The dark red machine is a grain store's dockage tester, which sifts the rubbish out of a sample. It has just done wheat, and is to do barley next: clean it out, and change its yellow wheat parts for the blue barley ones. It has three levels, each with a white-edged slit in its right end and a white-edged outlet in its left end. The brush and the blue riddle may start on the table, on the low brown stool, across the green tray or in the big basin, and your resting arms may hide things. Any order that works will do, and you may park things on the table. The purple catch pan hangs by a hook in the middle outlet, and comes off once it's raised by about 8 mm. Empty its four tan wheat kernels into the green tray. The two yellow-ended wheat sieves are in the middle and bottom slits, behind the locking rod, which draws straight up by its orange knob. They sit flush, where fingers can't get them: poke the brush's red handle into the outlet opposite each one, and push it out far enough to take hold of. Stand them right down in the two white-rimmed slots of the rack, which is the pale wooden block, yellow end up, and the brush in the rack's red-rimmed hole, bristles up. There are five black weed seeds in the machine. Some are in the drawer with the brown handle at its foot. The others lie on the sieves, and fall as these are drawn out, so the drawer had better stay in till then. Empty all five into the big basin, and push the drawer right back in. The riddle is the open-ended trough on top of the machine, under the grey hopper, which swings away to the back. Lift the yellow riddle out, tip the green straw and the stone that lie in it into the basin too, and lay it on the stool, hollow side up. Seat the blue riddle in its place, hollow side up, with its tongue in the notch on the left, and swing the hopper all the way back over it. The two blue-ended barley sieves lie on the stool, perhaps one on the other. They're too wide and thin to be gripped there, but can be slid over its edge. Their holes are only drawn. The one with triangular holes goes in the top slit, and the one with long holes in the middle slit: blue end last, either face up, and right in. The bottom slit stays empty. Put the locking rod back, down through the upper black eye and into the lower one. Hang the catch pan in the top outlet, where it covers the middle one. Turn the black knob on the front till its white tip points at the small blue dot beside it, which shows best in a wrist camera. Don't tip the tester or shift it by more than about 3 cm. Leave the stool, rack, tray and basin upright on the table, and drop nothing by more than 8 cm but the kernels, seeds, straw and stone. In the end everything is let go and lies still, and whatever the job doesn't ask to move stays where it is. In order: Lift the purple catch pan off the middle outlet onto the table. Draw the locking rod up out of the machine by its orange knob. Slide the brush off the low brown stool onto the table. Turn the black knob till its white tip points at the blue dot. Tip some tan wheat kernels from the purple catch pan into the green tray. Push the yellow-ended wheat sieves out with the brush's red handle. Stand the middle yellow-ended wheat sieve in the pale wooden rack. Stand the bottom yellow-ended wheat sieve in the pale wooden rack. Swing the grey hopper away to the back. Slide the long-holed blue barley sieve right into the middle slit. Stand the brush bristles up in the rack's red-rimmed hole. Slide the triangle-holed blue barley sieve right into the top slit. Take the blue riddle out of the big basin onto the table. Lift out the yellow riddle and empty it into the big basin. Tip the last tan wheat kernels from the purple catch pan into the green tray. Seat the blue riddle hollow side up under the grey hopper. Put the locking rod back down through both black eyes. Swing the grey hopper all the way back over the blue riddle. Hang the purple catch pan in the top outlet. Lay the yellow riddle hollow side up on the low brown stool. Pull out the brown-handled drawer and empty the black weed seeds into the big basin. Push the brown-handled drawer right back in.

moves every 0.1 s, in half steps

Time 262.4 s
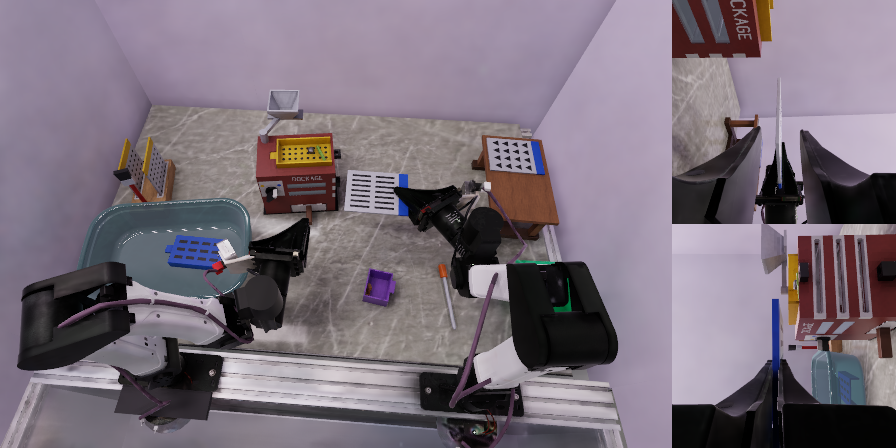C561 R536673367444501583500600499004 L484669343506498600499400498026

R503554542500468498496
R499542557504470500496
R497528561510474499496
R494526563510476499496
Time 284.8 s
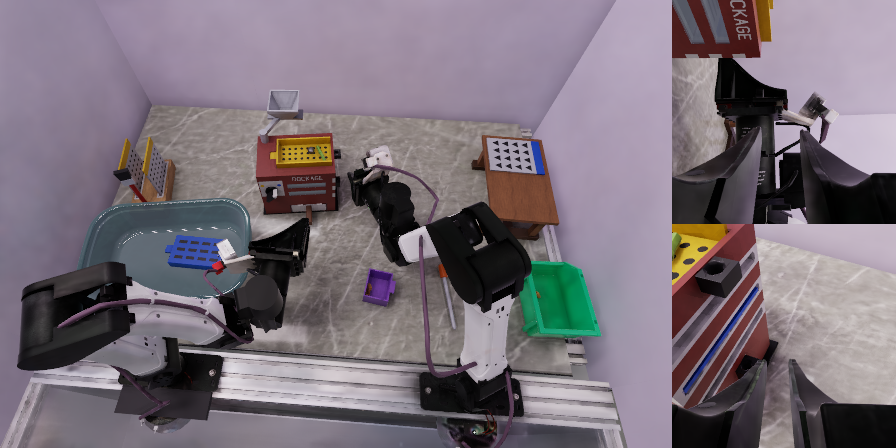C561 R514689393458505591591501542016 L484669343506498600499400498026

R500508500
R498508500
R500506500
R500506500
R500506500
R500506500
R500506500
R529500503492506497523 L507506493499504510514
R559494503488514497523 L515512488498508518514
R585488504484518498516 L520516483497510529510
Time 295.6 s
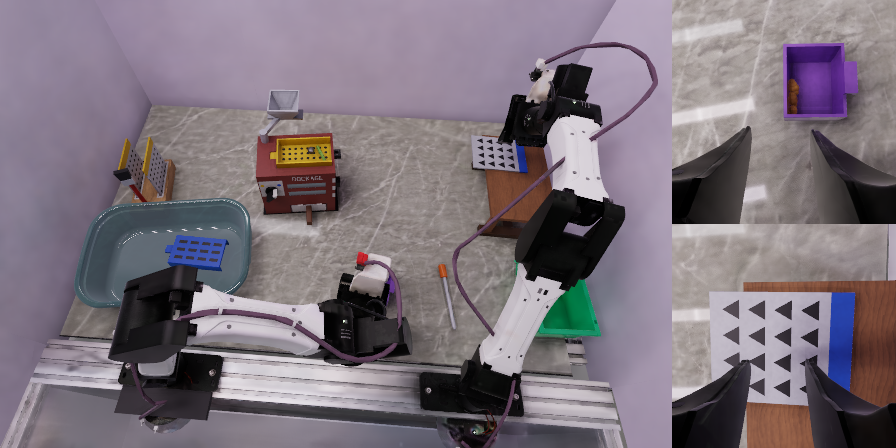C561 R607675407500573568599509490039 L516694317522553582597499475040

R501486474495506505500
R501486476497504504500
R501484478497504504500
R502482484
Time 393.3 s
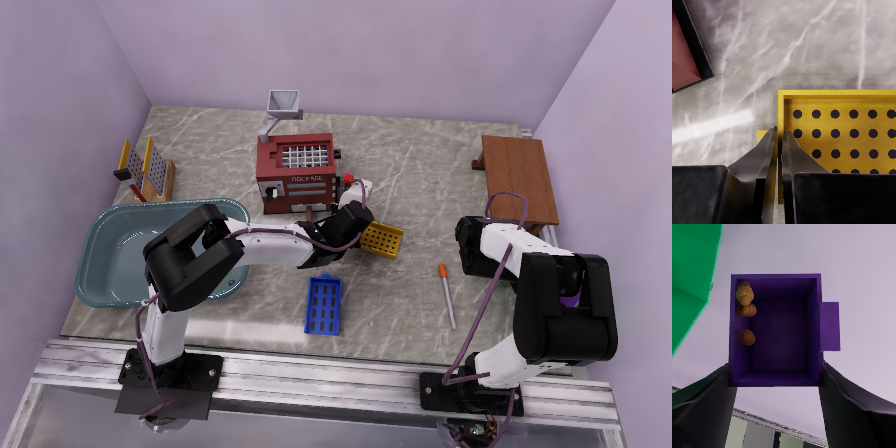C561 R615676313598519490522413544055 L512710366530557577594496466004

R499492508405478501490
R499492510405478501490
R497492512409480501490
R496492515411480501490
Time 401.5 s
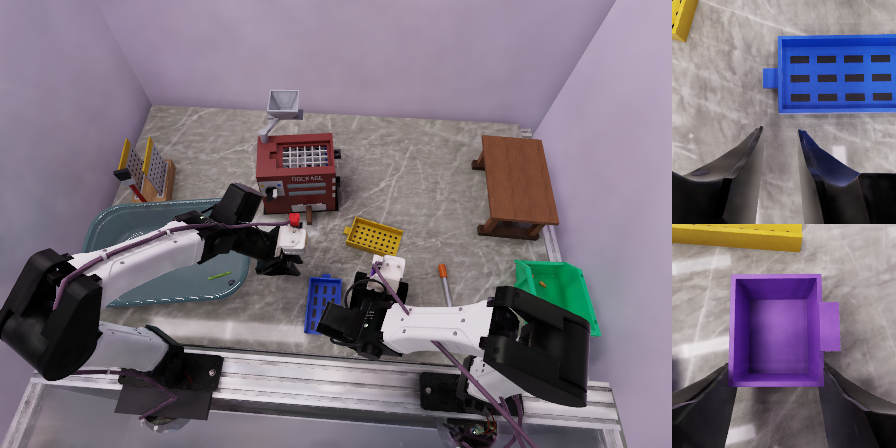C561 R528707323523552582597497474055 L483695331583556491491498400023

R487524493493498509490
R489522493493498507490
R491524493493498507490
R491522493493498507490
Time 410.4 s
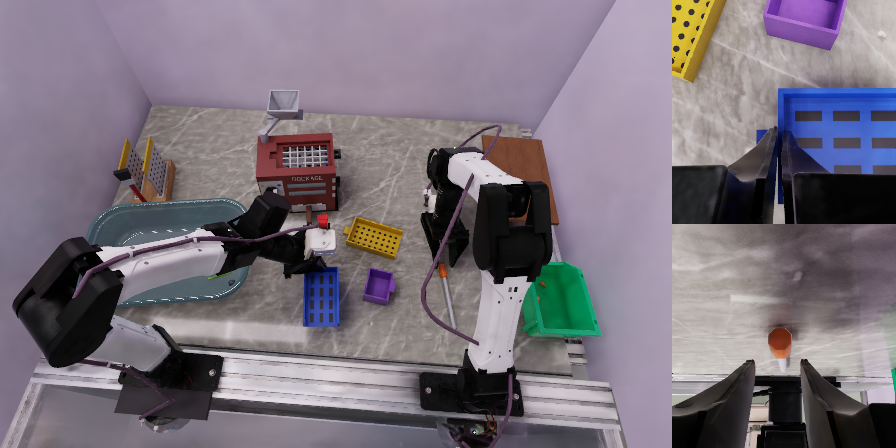C561 R566710341502593464600500506033 L496696332583555501502499400004

R500524498504498500500 L476424571506454501498
R500528496 L480428569506458501498
R501526490 L479418575508454499498
R502522484498500500500 L477416575508452499498
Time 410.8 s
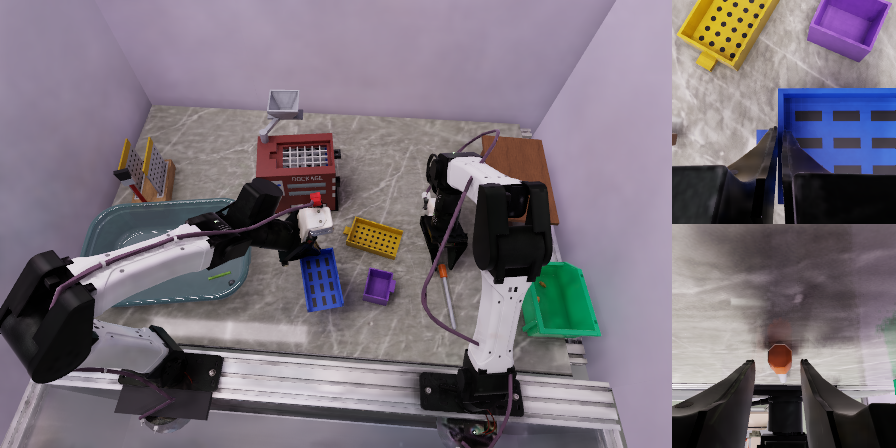C561 R566714340502594465600500506033 L493687339581556516520500402004

R502518482 L478424569508456499498
R502510486 L475418574510452499498
R501506492 L473414578510450499498
R501502494 L474426572510454499498
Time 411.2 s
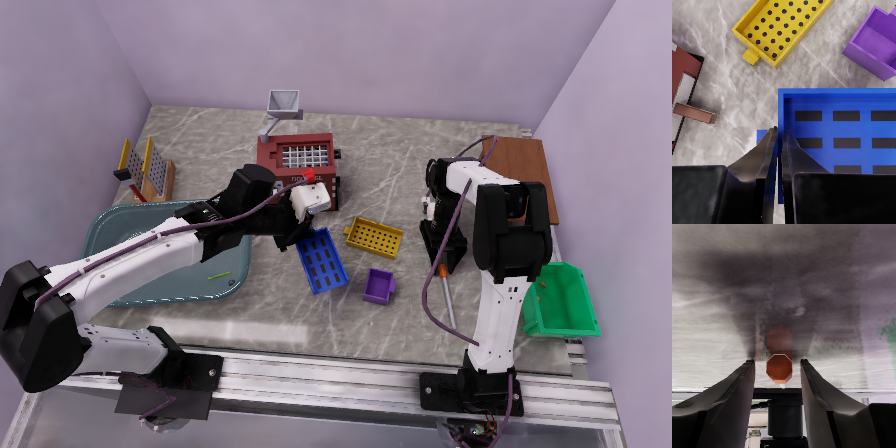C561 R566715338502593464600500506033 L490677346577556532537501407004

R501500494 L471420578512450499498
R501500494 L465420581512446499498
R501500494 L472434570510454499498
R499498494 L469430576514450496498
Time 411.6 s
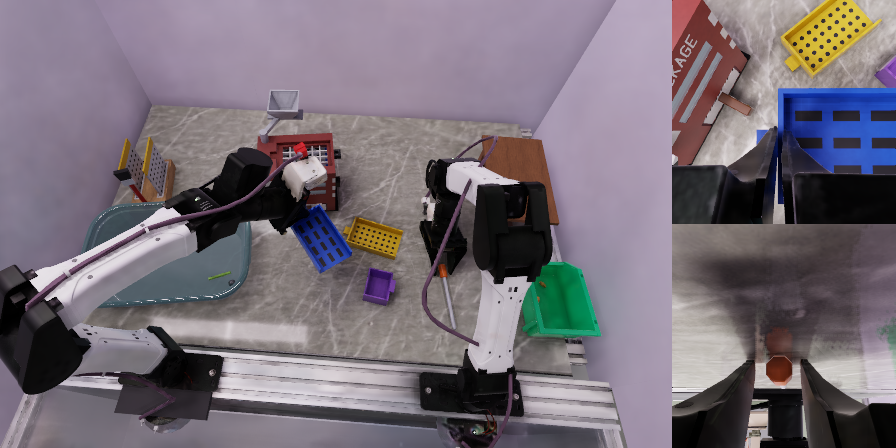C561 R566716338502593464600500506033 L487669353569556547554504416004

R500498496 L465436581512446497498
L458438590514440498498
L459436598516436496498
L458452602514432498498
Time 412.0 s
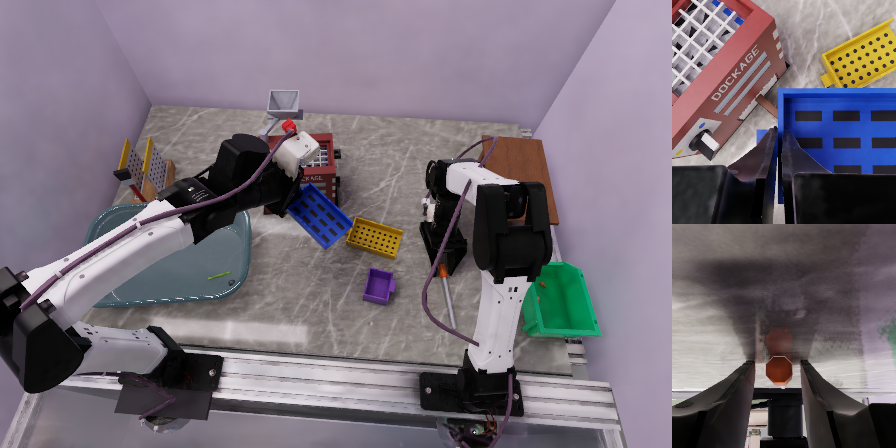C561 R566716338502593463600500506033 L483662361558553562571506430004

L456470600512432499498
L452480600510430499498
L449482599514430498498
L450480601516430498498
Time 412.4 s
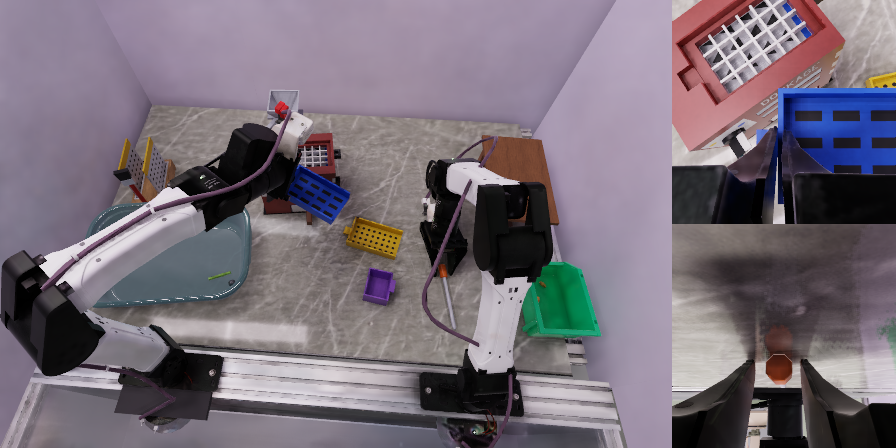C561 R566716338502593464600500506033 L478662370538554575587508451004

L450480601518430498498
L462476583518444496498
L463474579518446496498
L464472573520450496498
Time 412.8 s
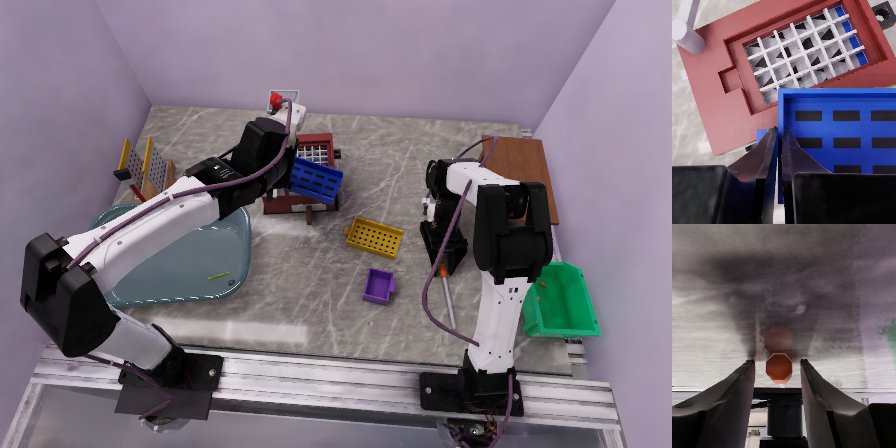C561 R566715338502593464600500506033 L474664378520553583595510471004

L467470575520452496498
L471476562518460496498
L472478556516464496498
L474476551516466498498
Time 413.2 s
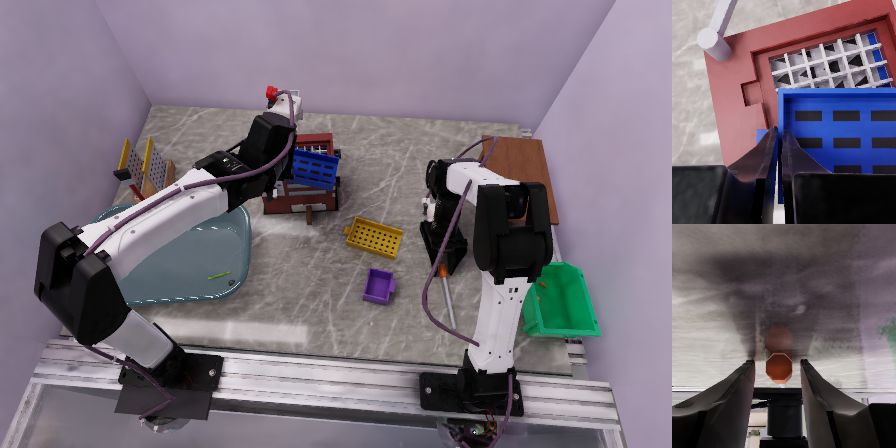C561 R566715338502593464600500506033 L472664383509551586598510484004

L476474553516468498498
L474476551516468498498
L473482548514470498498
L473482546512470501498
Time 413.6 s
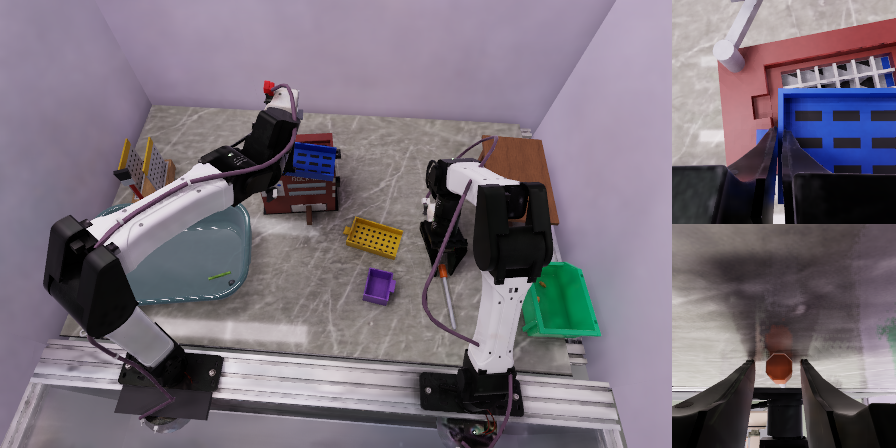C561 R566715338502593464600500506033 L470663386502549587599509493004

L475482545512472501498
L478482539512476501498
L480484533510480501498
L481482528510482501498
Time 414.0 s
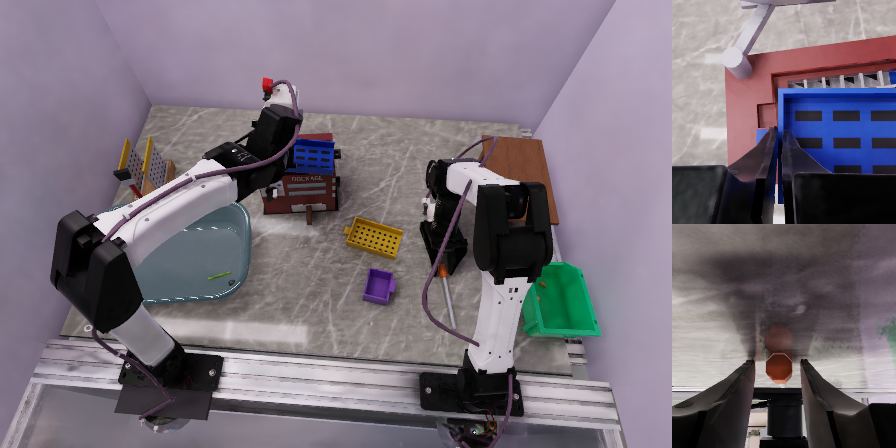C561 R566715338502593464600500506033 L470663388498548588600509498004

L483482526510484501498
L483482526510484501498
L483484526510486503498
L485486524510488501498
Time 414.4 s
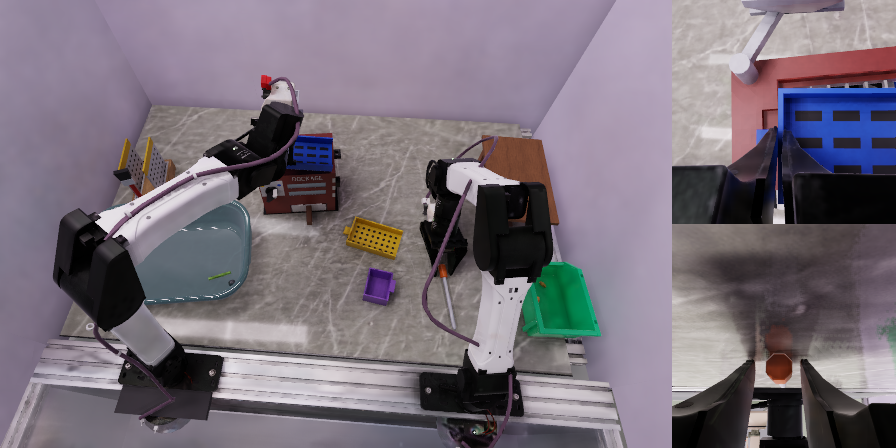C561 R566715338502593464600500506033 L468662389494547588600510501004

L490488517508492501498
L497488510506496499498
L503488508
L505492505
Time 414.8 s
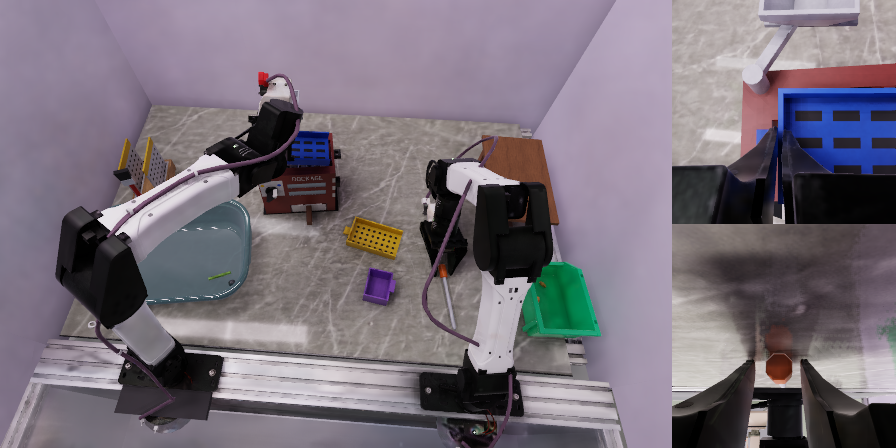C561 R566715338502593464600500506033 L467661391491544589599510505004

L504498502
hold
L502504498
L502504498
L502504498
L502506498
L502504498
L502504498
L502504498
L502504498
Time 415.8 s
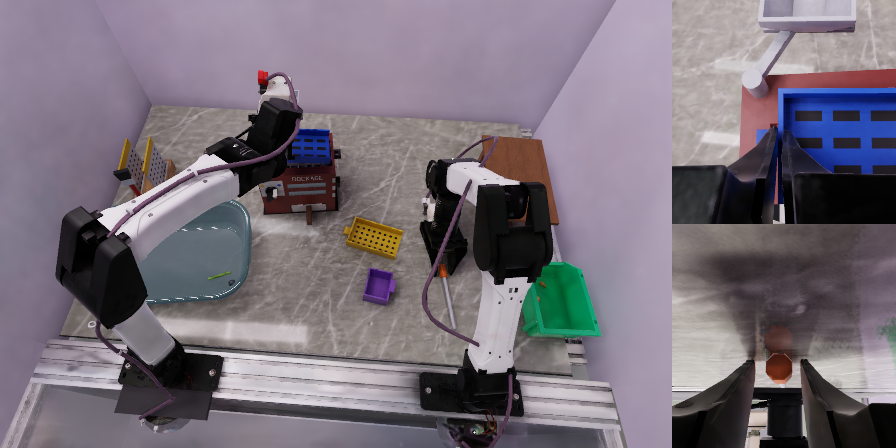C561 R566715338502593464600500506033 L467660391491544590599509505004

R500500500500500500467 L497506510
R500500500500500500467 L493508523498500498498
R500500500500500500479 L493514527
R500500500500500500485 L495514525
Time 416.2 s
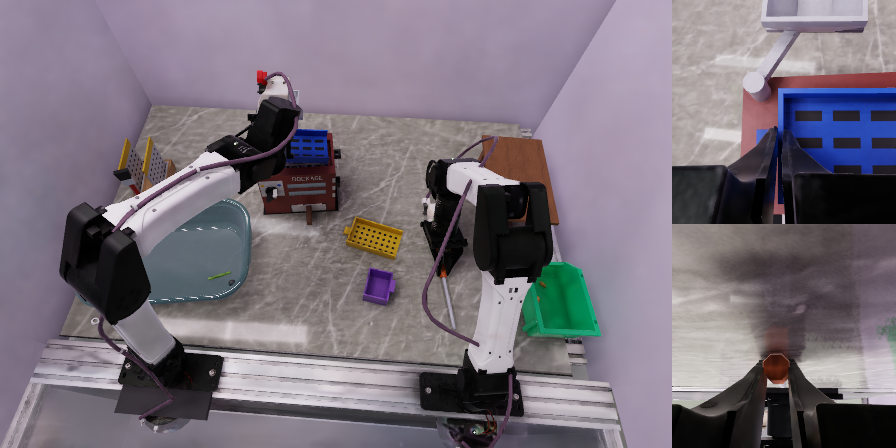C561 R566715338502593464600500506015 L466663394490546588599510506004

R500500500500500500485 L502504516
R500500500500500500485 L507494509
R500470500 L507492505
R500444500 L505494505
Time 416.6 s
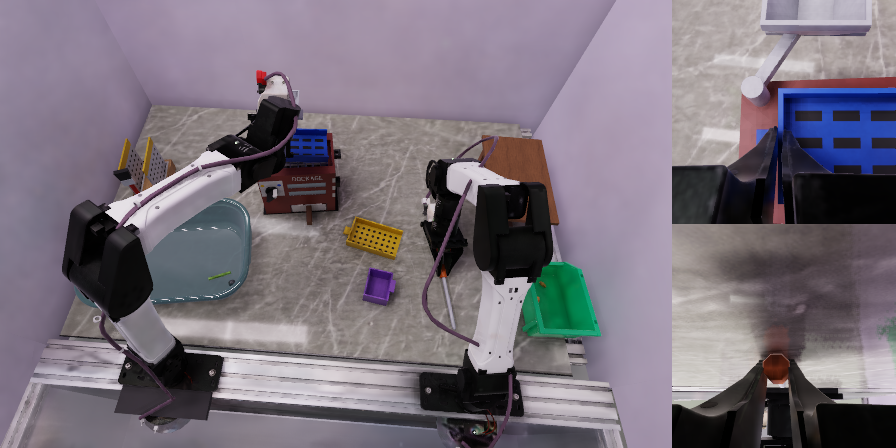C561 R566715338502593463600500506015 L466664395491545589599509506004

R500442500 L504494503
R500450502 L504504503
R500470496 L502512502
R501486492 L504522500
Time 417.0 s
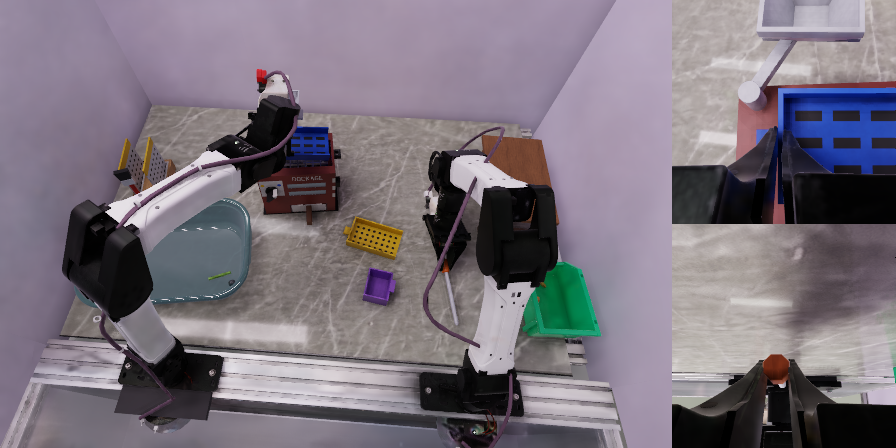C561 R566709338502594465600500506015 L467663396492544590600507506004

R499490494 L503532496
R500492498 L501536494
R500492498 L499536492495500505498
R500494500 L499530492497500504498
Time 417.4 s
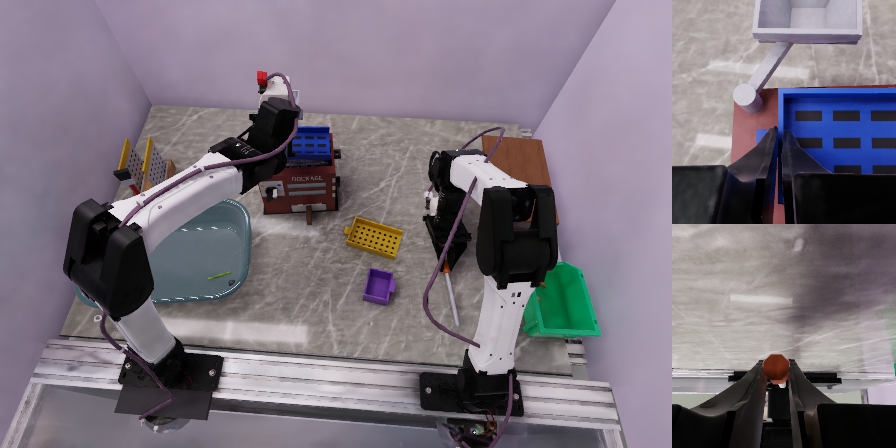C561 R566708338502593464600500506015 L467664396492543590600507506004

R500496502 L499526490
L499524490
L497524488495500505498
L502518486495500505498
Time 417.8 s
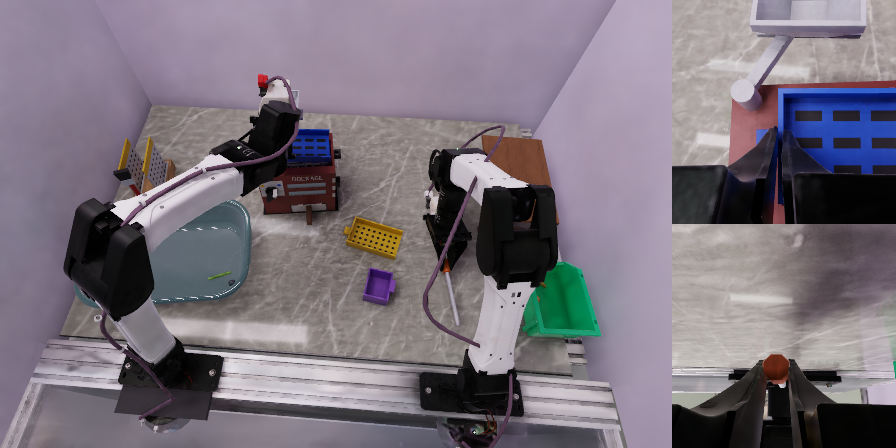C561 R566708338502593464600500506015 L467666396492543590600507506004

L508512485
L510508485494500503498
L512508482494498501498
L505510487490498501498
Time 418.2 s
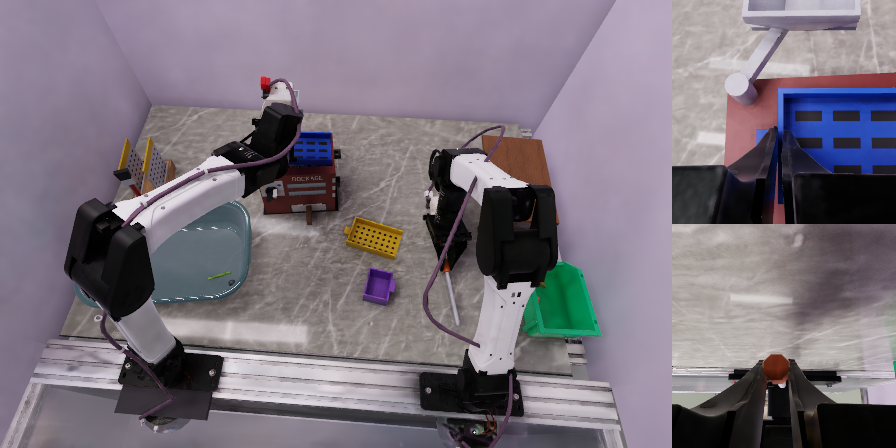C561 R566708338502593464600500506015 L468667395492545589600508504004

L499510492488496499498
L496506497486494498498
L498504498486496498498
L502506498483498496498
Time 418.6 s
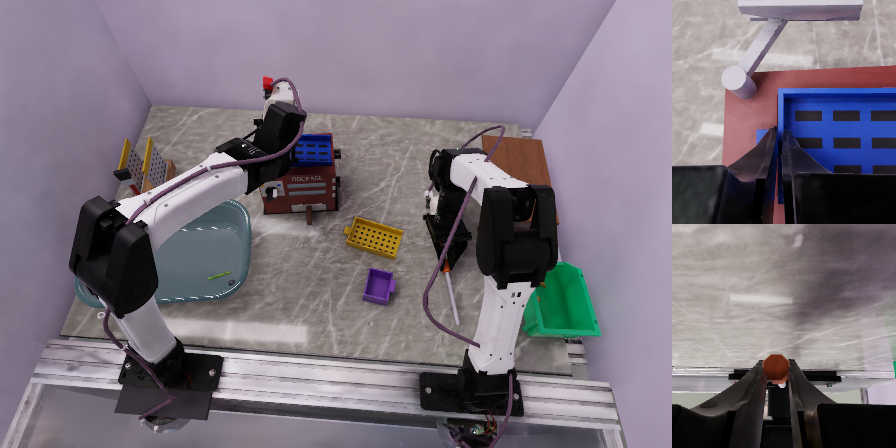C561 R566708338502593464600500506015 L468668394491548587599509505004

L502508498483498494498
L502510498483498492498
L502512498485498492498
L500514498489500489498
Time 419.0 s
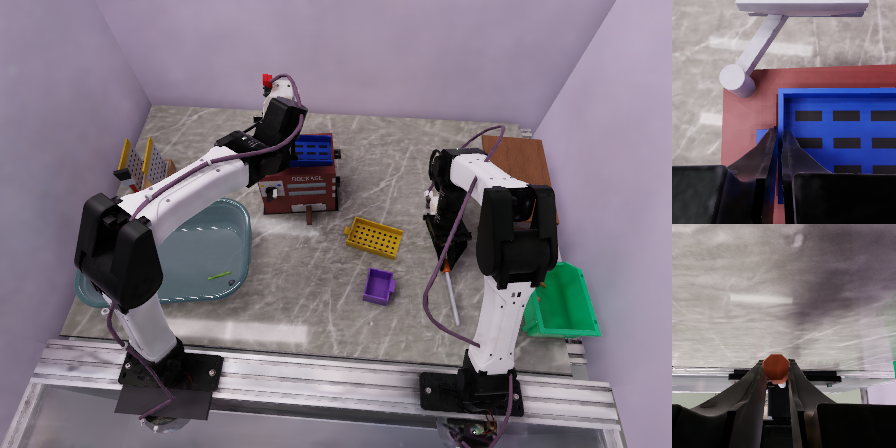C561 R566708338502593464600500506015 L468669395491552585600508506004

L500514498490500487498
L500518498492500485498
L498520498494500483498
L498522496496498482498
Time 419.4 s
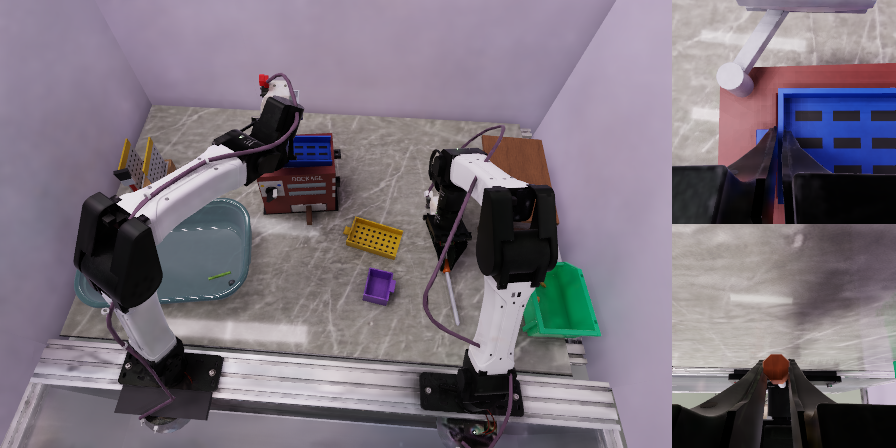C561 R566708338502593464600500506015 L468670395493554584600504505004

L498522498498500482498
L498516498498500486498
L498512498497500490498
L500508498497500494498
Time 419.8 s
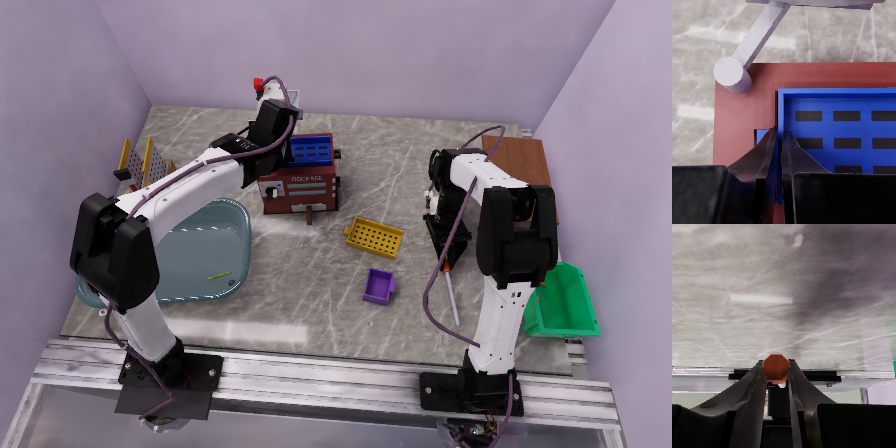C561 R566708338502593464600500506015 L467672395495555584600499506003

L500506498
L500506498
L500506498
L500506498
L498506498
L498506498
L498504498
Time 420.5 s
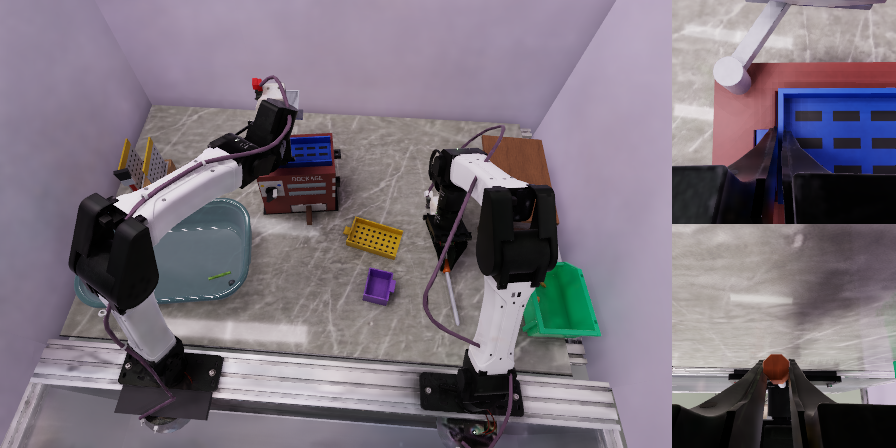C561 R566708338502593464600500506015 L467672395496555584600498506004

L500504498
L498504498
L498504498
L498504498498500500520
L498504498498500500520
L500504498498500500517
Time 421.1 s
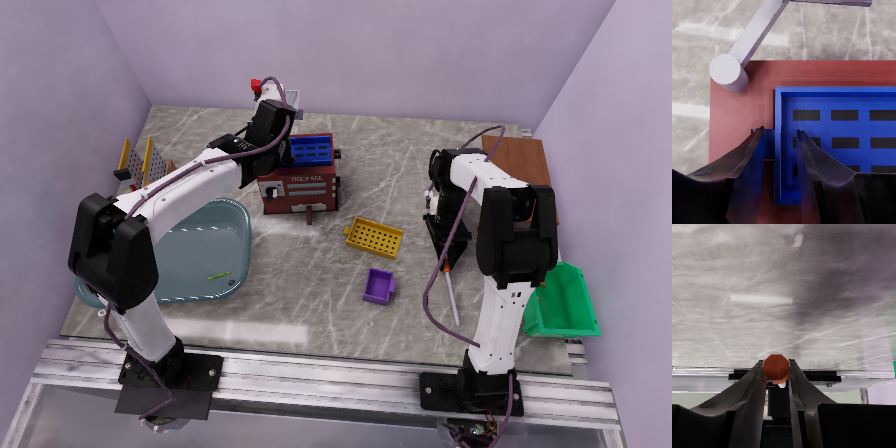C561 R566708338502593464600500506016 L468673395498555583600496505022

L498498498
L496500497
L496500498
L496500497
L496500498
L498500498
L496498498
L496500498
L499472492
L501444488
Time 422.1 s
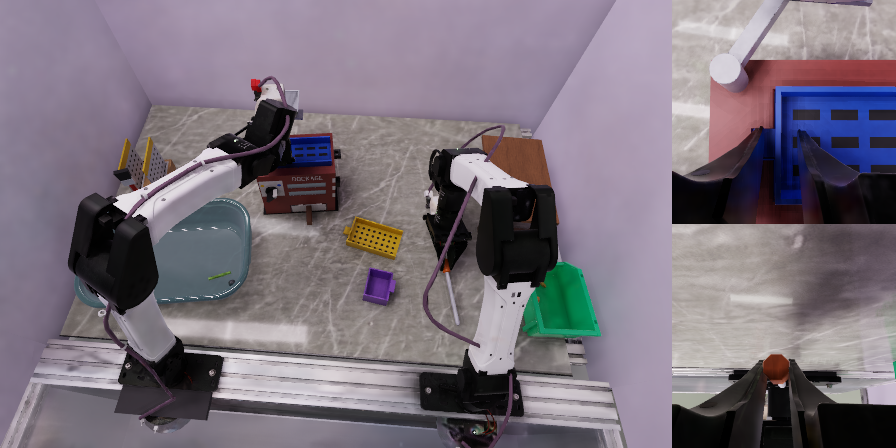C561 R566708338502593464600500506016 L467673394497557582600497506022

L502404496500504502500
L507366509506508499500
L516360548512520499500
L520382580510532499500
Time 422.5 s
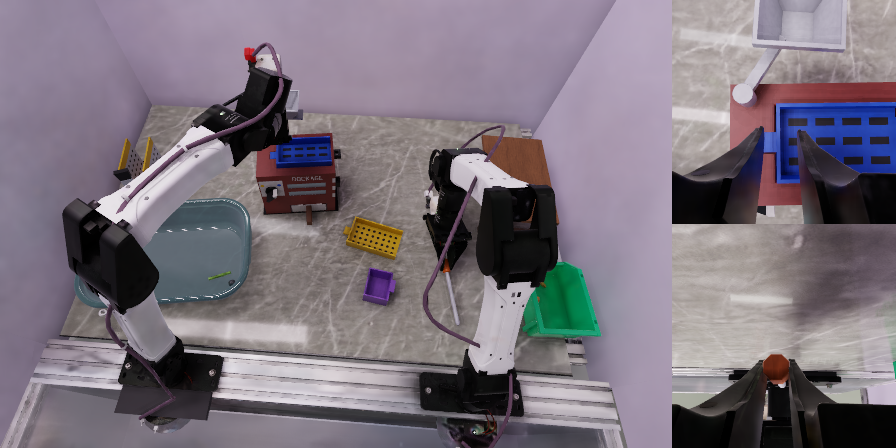C561 R566708338502593464600500506016 L468654397500553585600495503022

L520436596504538503500
L520476596499542506500
L526492581499542506500
L531484557502536504500
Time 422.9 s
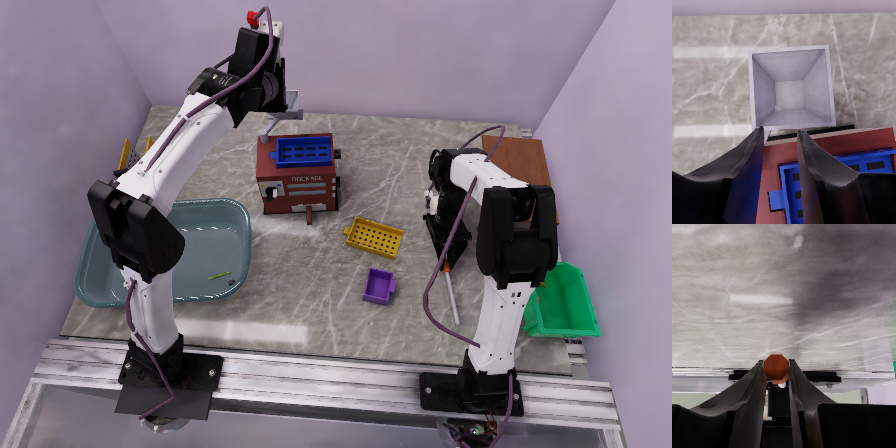C561 R566708338502593464600500506016 L468651412510555583599498490022

L532480547508532499500
L529482539510528499500
L525484541512526497500
L521486544512522497500
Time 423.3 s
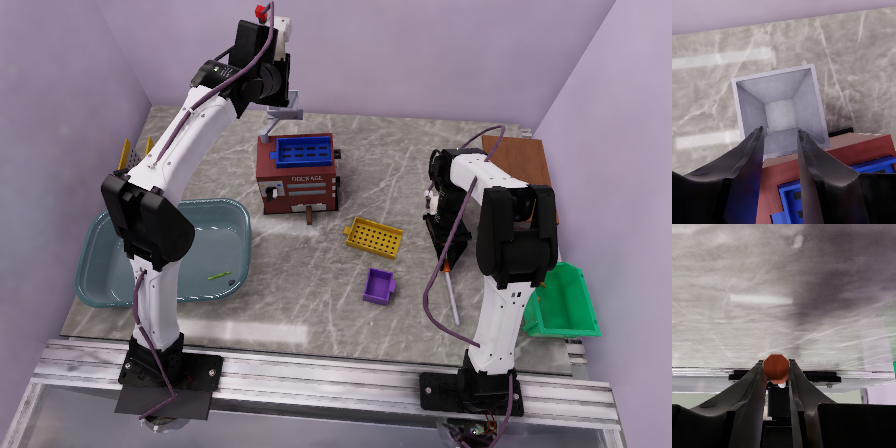C561 R566708338502593464600500506016 L470652417518556581598498480022

L519486540512520497500
L521478538514518496500
L520474534513516494500
L520472532513514494500
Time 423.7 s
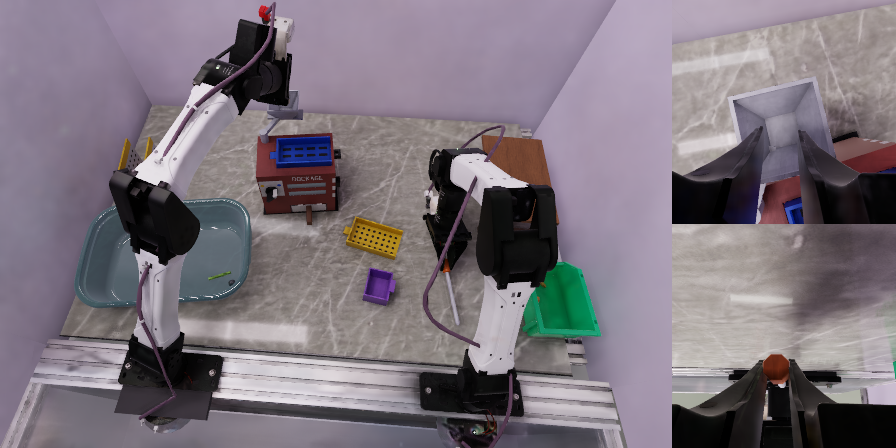C561 R566708338502593464600500506016 L471654421521556580597499475022

L518474532513514494500
L515476528514512496500
L515478522512512497500
L514474518512510497500
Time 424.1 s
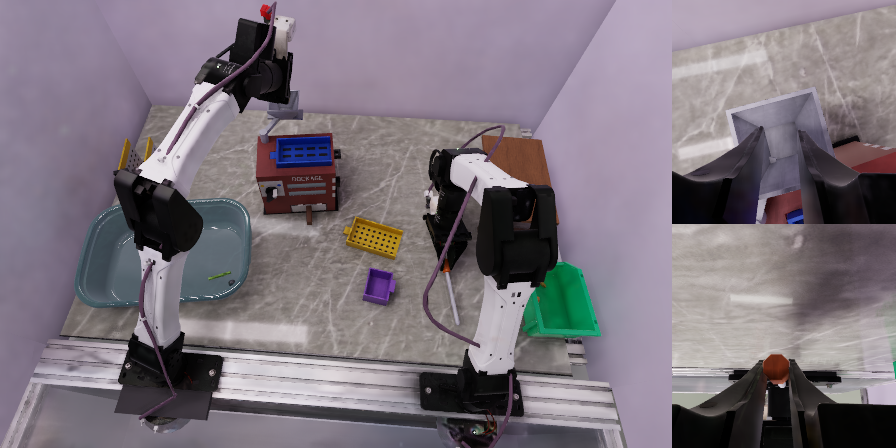C561 R566708338502593464600500506016 L471655423523556579596499472022

L514468516513508494500
L512468515513506494500
L512470515511506495500
L512470515511506495500
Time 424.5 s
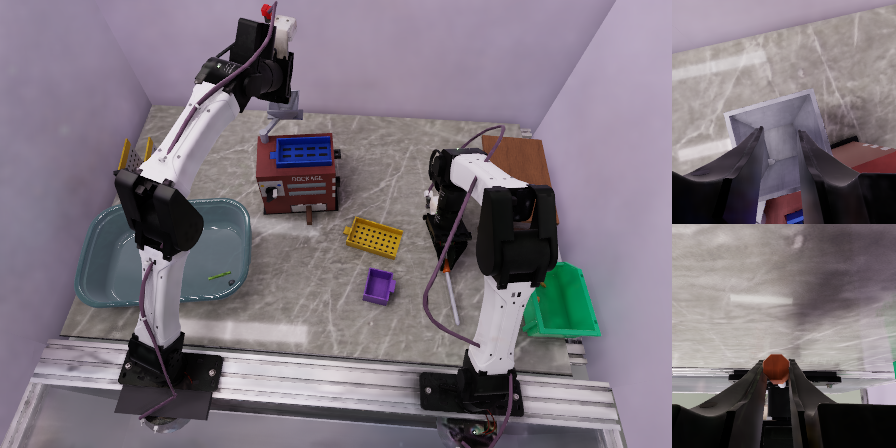C561 R566708338502593464600500506016 L472655423525556579596499471022

L510470515511506495500
L508476513510504497500
L505486511508502497500
L505492507
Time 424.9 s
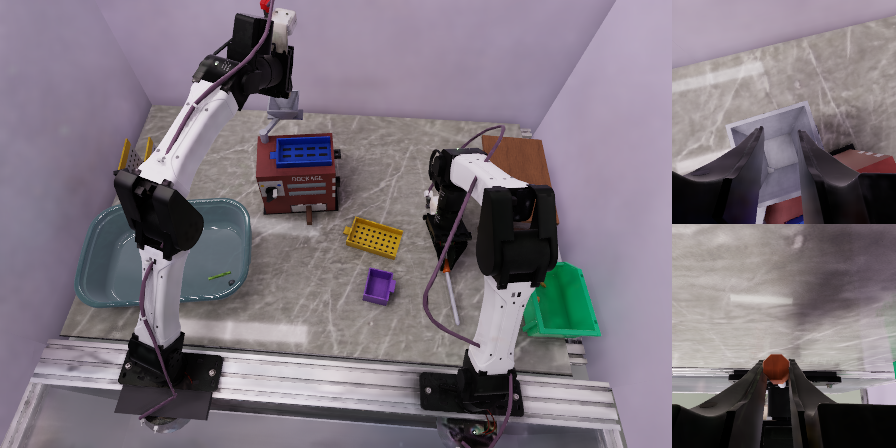C561 R566708338502593464600500506016 L473651424527552581595498469022

L502498504
hold
L500506498
L500508498
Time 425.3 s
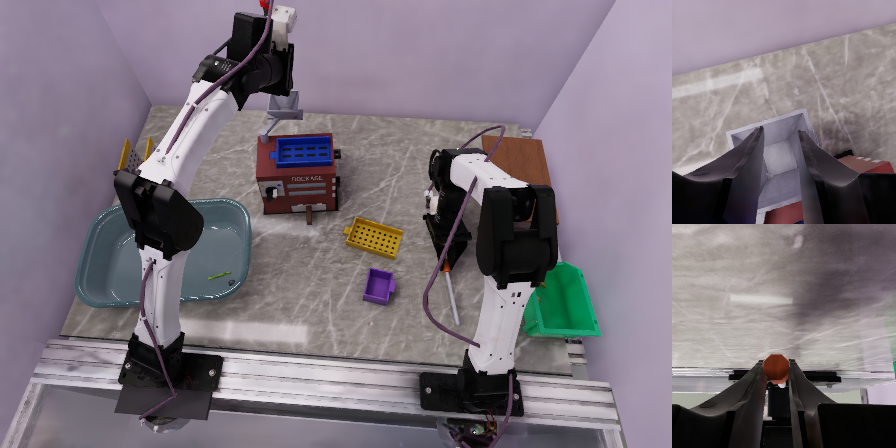C561 R566708338502593464600500506016 L473650425528550582595498469022

L500508496
L500508496
L500508496
L500508496
L500508498
L500504498
hold
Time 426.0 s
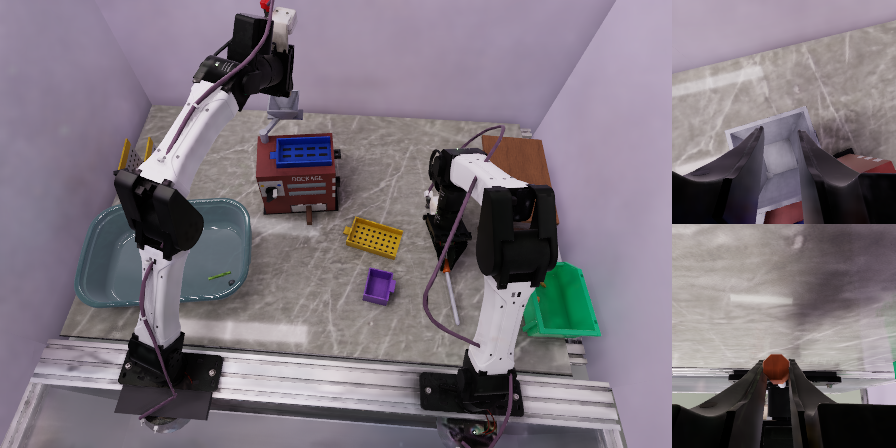C561 R566708338502593464600500506016 L473651425528551582595498469022

hold
L500518498498500500478
L500534498498500500478
L500544498500500500487
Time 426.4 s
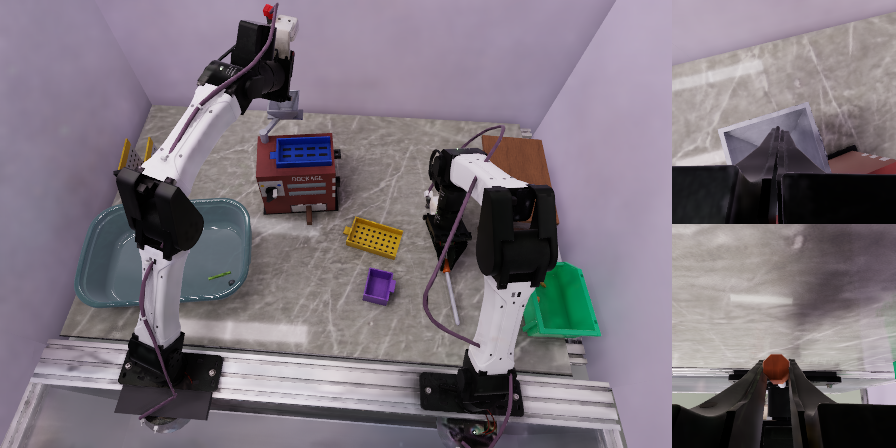C561 R566708338502593464600500506016 L473659425527555579595498469000

L500524498
L500484502513500494500
L500476498513500494500
L500476496510500497500
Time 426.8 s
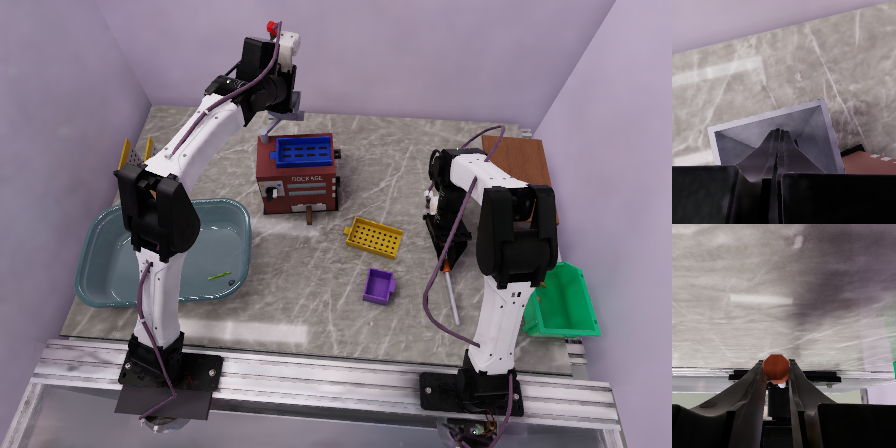C561 R566708338502593464600500506016 L473664425527554580595498469000

L500476496508500497500
L514478496508500497500
L528478497510502497500
L541478491510508497500
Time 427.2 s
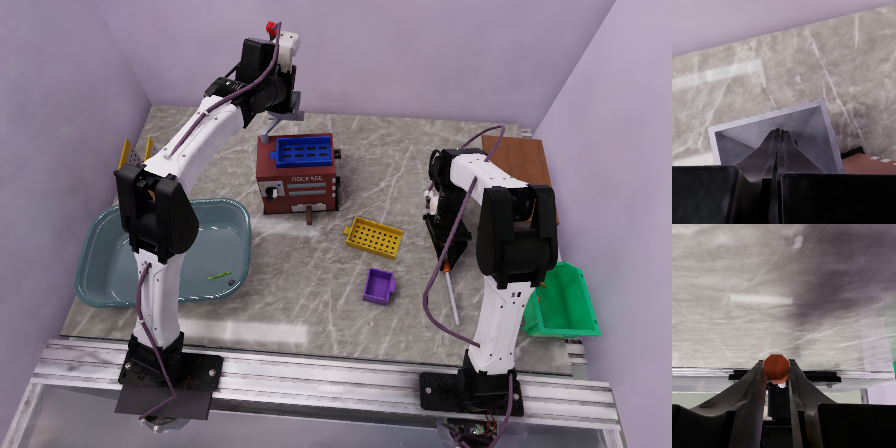C561 R566708338502593464600500506016 L473664425527553580595498469000

L547476488510512497500
L557478471506526497500
L563480454500540500500
L555482439496550502500
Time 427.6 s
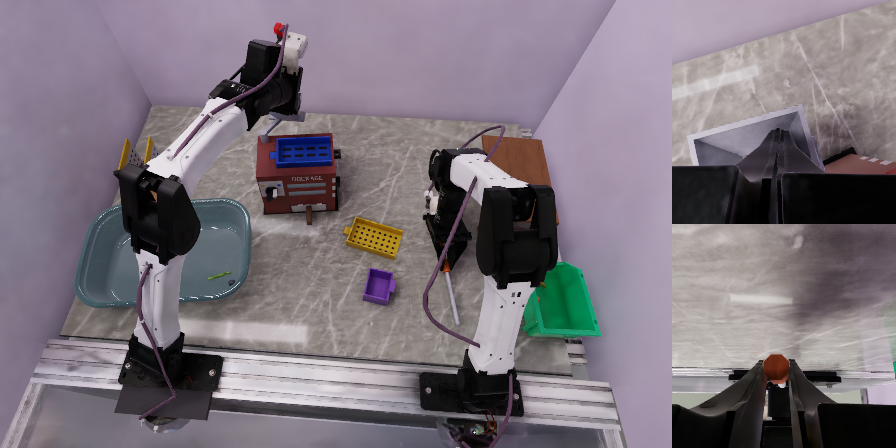C561 R566708338502593464600500506016 L477664424533551579593499462000

L554482427493558505500
L550484413489562505500
L545484404485564508500
L536484397485566510500
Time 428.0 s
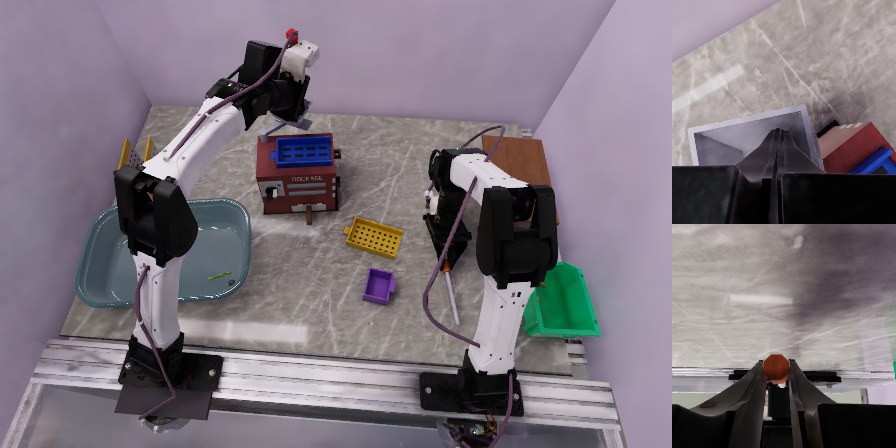C561 R566708338502593464600500506016 L483665417549556567581500441000

L528482394485566510500
L517480393487566510500
L509478392489566509500
L503476393493566507500
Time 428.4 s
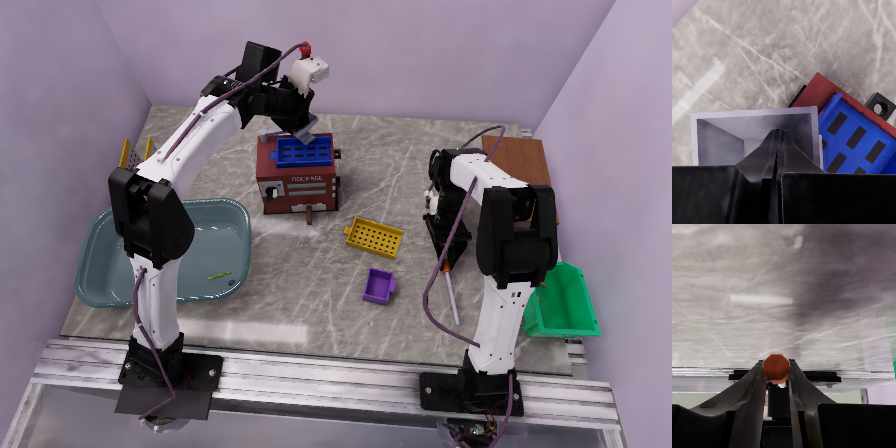C561 R566708338502593464600500506016 L486666407562562548561501421000

L498472396494564503500
L495472406496558498500
L491472412496550497500
L490478421494542497500
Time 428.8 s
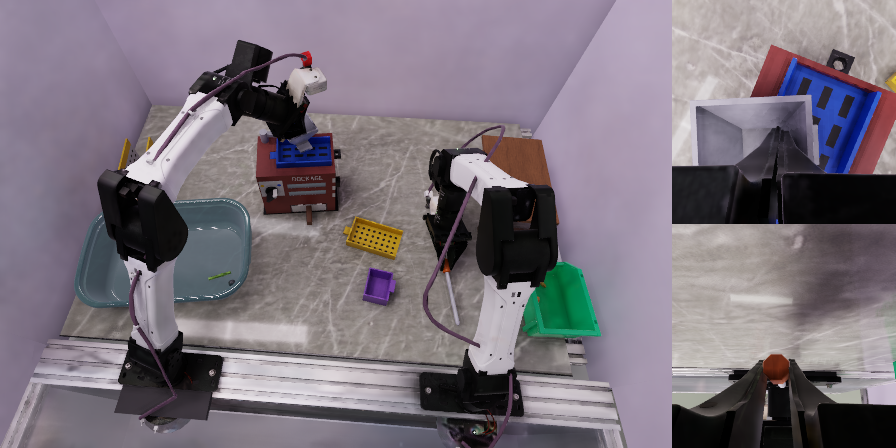C561 R566708338502593464600500506016 L485665399570563533542502409000

L489482425492538497500
L488482431492532497500
L486482433492526497500
L489482441492518497500
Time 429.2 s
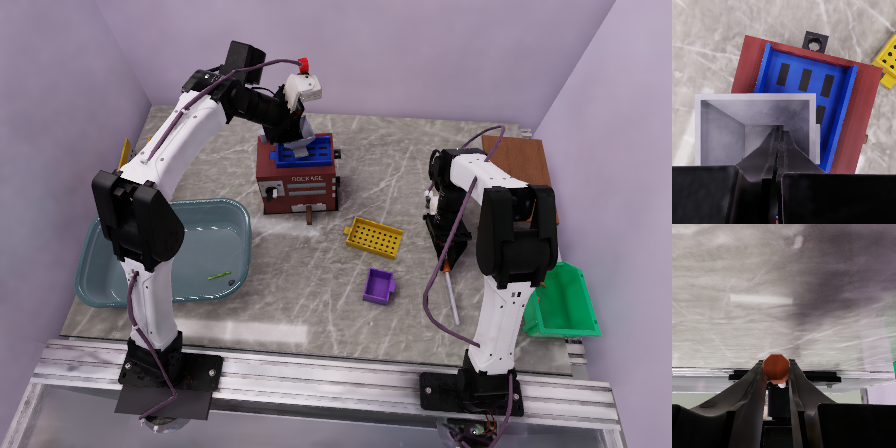C561 R566708338502593464600500506016 L483664395574563525530503405000

L487482443492516497500
L487482445490516497500
L490482447490514497500
L487484445490514497500
